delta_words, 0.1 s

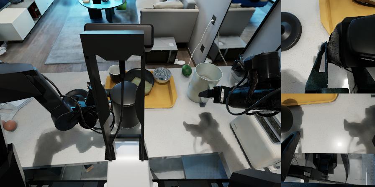R 258 394 296, -20 80 57, 97 25 -2, 101. L -159 523 379, -1 59 81, 99 11 -7, 21. Camera 708, 1 78 62, 100 -2 0

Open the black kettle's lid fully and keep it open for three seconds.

R left 26 down 6 away 24 tipnear 6 ccw 2 tipleft 2 L right 39 down 4 cw 3 close 21
